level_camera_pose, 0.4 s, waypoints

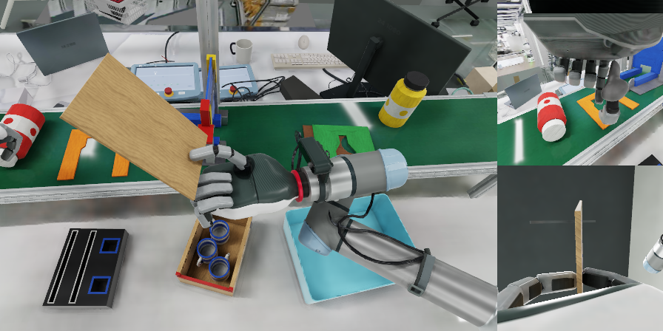R -75 363 260, -66 -74 12, -75 65 -6, 3, tips -25 110 199, -22 129 203, -33 93 138, -54 91 136, -77 93 132. L -480 503 327, 0 100 1, 44 -1 90, 22, tips 4 109 196, 7 149 198, 21 107 130, 41 110 127, 63 116 119. Camera 825, 4 83 56, 100 -5 0
R481591315434426512425565494003t500500500i500500500m500500500r500500500l500500500 L380626332500600501544499590022t500500500i500500500m500500500r500500500l500500500

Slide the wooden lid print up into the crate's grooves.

R495589307436424495424564494000 L380626332500600501544499590028t500501500
